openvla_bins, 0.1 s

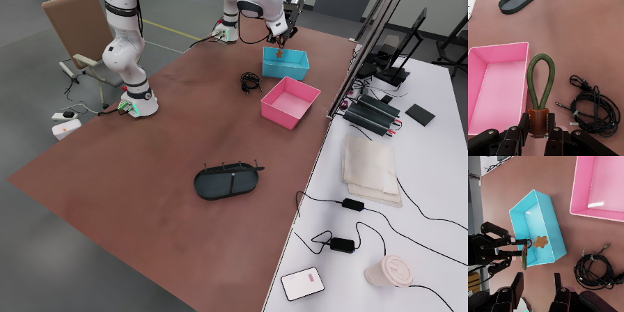R 212 -613 1078, 24 -4 97, -36 92 13, 40. L 279 -671 1238, -33 90 27, -82 -42 39, 23. Camera 851, 6 -60 -80

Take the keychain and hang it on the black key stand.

129 128 133 127 128 129 116 127 130 126 128 122 127 1
